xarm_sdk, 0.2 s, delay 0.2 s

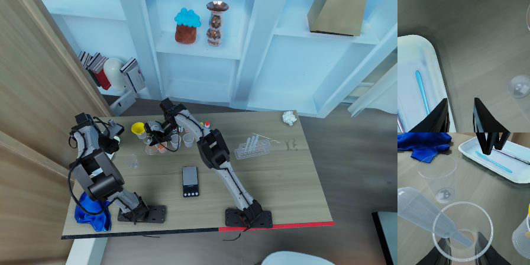R 315 226 77, -49 73 -48, 84 55 -2, 26. L 275 388 86, 19 -11 -98, -40 -91 2, 25. Camera -105 -13 987, 47 1 -88, 4 -100 1
right.set_servo_cartesian([314.9, 226.4, 77.0, -177.8, -61.3, 121.3])
right.set_gripper_position(222)
left.set_servo_cartesian([274.5, 388.0, 86.0, 178.9, -12.6, -23.6])
left.set_gripper_position(219)

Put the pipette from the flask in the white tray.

right.set_gripper_position(173)
left.set_servo_cartesian([279.0, 328.7, 120.2, 187.7, -36.6, -36.0])
left.set_gripper_position(225)
